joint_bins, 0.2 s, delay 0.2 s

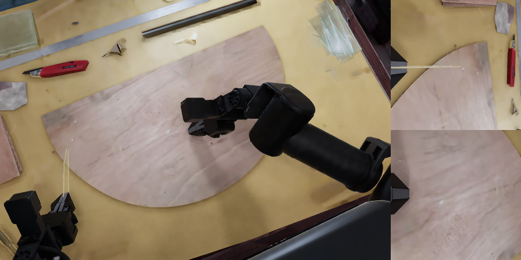R joints -10 -22 39 -110 28 48 63, 362 -19 23, 11 55 -83, 99 -17 2, 0. L joints 40 30 22 -138 37 57 -1, 303 330 66, 63 -14 -76, -17 -98 3, 2. Camera 167 57 822, 24 -9 -97, -37 -93 0

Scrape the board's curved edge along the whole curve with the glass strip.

128 128 128 128 128 128 128 0 127 128 127 127 128 129 130 0
